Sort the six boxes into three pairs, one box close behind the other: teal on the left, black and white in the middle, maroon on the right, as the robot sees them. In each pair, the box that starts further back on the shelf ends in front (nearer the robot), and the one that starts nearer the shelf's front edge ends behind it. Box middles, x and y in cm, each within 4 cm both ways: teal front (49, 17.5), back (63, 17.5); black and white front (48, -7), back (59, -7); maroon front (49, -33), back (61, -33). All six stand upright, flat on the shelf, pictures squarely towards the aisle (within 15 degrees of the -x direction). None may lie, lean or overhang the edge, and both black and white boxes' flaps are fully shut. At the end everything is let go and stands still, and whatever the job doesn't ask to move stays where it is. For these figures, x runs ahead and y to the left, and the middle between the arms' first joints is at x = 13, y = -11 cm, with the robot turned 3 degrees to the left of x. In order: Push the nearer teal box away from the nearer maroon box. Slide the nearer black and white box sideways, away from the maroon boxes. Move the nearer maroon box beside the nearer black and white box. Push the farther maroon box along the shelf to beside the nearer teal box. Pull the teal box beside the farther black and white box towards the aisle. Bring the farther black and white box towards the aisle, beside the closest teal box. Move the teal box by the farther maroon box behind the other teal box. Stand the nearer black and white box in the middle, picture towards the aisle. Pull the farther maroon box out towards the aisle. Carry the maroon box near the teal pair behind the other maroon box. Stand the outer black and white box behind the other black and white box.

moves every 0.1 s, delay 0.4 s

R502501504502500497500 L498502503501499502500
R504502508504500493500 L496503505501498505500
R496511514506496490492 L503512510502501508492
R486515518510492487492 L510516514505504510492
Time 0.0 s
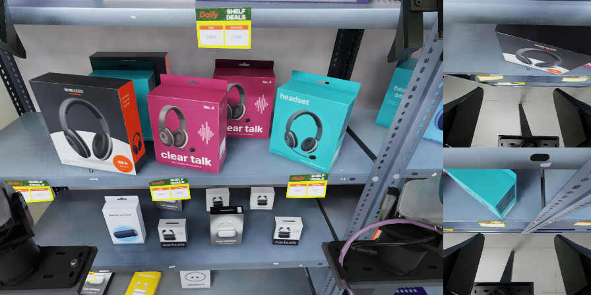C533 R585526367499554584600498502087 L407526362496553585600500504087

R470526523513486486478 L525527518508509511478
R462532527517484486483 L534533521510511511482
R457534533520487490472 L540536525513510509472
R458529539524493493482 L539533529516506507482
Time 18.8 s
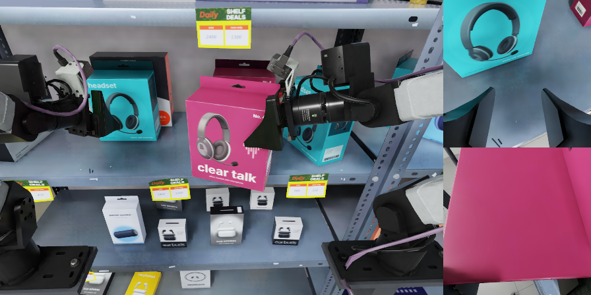C533 R516568369412532534537504593076 L436575392546527585588496453063

R488480493504496504490 L541507446495530498506
R487479493504495504490 L537506448496528498500
R486477493505494505490 L535505449496528498500
R484475492505493505490 L533503450497527499500
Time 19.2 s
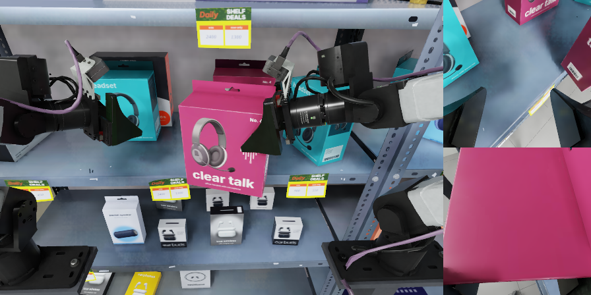C533 R513568365410533529532505595076 L452570380571523566568498427082

R482472491506492506490 L531501450498526499500
R481470492506492506490 L527499455499523499500
R481467494507492507490 L522497460499521499500
R483466499507494508490 L515500469498516499500
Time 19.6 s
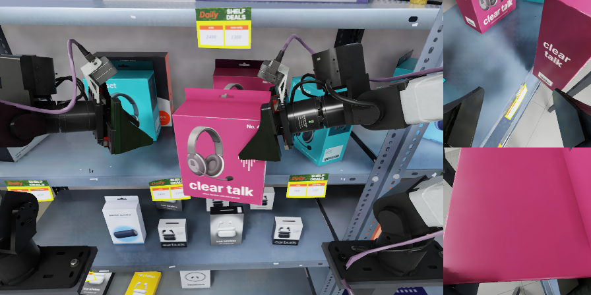C533 R511570360409535523527507596076 L462568370585521549550499413085

R485467502507495508490 L510500474498513499500
R487469504507497507490 L507499479498510499500
R488470504507497507490 L505500482498508500500
R488470505507497507490 L504500483498507500500
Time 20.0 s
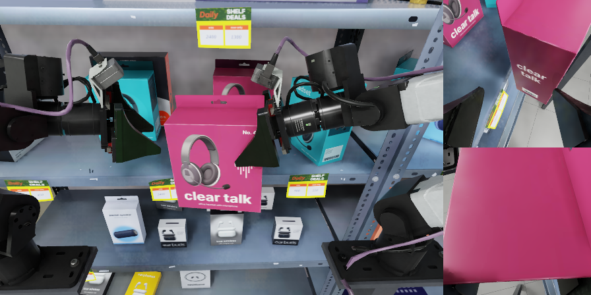C533 R509569356408536516520507598076 L469566361592519534535501406085

R489471506507498507490 L504501484498507500500
R489470506507498508490 L503500485498506500500
R490473506506498507490 L503501485497506500500
R493481504505498506490 L502501487497505500500
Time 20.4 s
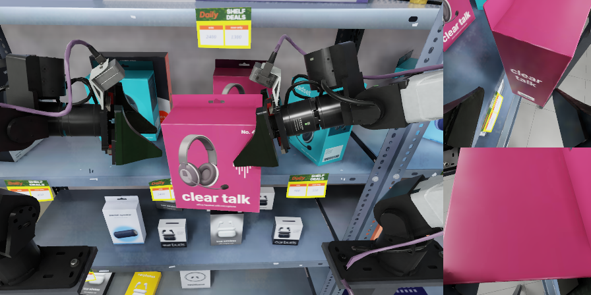C533 R508569355408536515519508598076 L470566360593519532532501405085

R495489502503499504490 L502502491497504500500
R497495501 L501502494498502500500
R499498501 L501501497
hold
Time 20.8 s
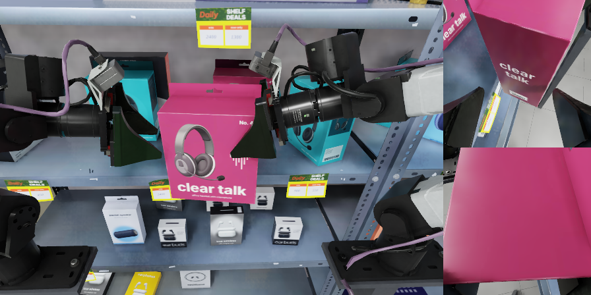C533 R506563356406531516518504598076 L471566358594518528529500404085

hold
hold
hold
L504497508502505500500
